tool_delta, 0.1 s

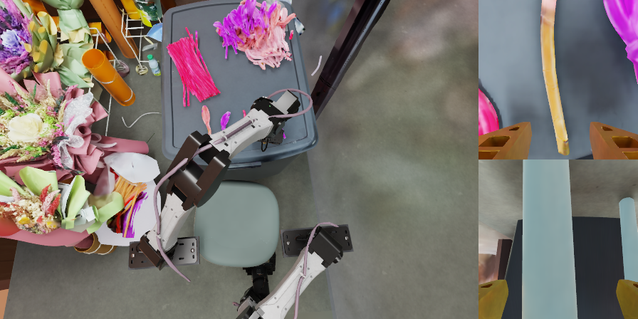R 66 1102 -20, -2 63 78, -100 2 -5, 78. L 82 803 358, 2 97 26, 99 2 -15, 40. Camera 822, -1 95 32, 100 1 0

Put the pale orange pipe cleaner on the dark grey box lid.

R507493499506505499502 L499501500499501501500
